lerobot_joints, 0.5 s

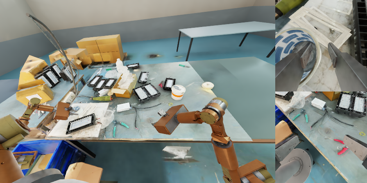R joints 153 -100 -105 -106 26 107 -6, 513 37 215, 32 55 -77, 87 -49 0, 83. L joints 79 61 -133 -81 -71 85 71, 502 763 54, 47 -46 -76, -73 -69 -3, 28. Base. Head 19 43. Camera 206 15 705, 69 29 -66, 30 -95 -10
{"right_j1.pos": 153.5, "right_j2.pos": -100.3, "right_j3.pos": -105.3, "right_j4.pos": -105.7, "right_j5.pos": 26.0, "right_j6.pos": 106.7, "right_j7.pos": -5.6, "right_grip.pos": 99, "left_j1.pos": 78.8, "left_j2.pos": 60.5, "left_j3.pos": -133.3, "left_j4.pos": -80.6, "left_j5.pos": -71.2, "left_j6.pos": 85.0, "left_j7.pos": 71.0, "left_grip.pos": 34, "forward.pos": 0.0, "left.pos": 0.0, "turn_left.pos": 0.0, "pan.pos": 19.0, "tilt.pos": 42.9}

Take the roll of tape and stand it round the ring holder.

{"right_j1.pos": 153.5, "right_j2.pos": -100.3, "right_j3.pos": -105.3, "right_j4.pos": -105.7, "right_j5.pos": 26.0, "right_j6.pos": 106.7, "right_j7.pos": -5.6, "right_grip.pos": 100, "left_j1.pos": 81.3, "left_j2.pos": 55.9, "left_j3.pos": -137.3, "left_j4.pos": -85.8, "left_j5.pos": -75.6, "left_j6.pos": 90.0, "left_j7.pos": 65.2, "left_grip.pos": 100, "forward.pos": 0.0, "left.pos": 0.0, "turn_left.pos": 0.0, "pan.pos": 18.9, "tilt.pos": 43.0}
